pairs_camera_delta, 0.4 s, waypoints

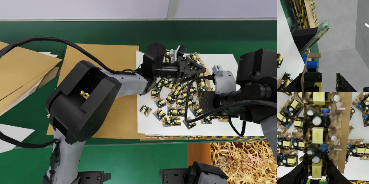R 225 42 445, -2 12 99, 100 3 1, 23. L 223 -71 490, 100 6 -2, 0 -34 -94, 38. Camera 523, 1 -49 -87

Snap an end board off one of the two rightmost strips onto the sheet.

R: position x=+5 y=-2 z=-7 rotation rx=+1.3 ry=+1.7 rz=+0.8 grip=-23 | L: position x=+0 y=+0 z=+3 rotation rx=-0.5 ry=-0.7 rz=-0.4 grip=-38
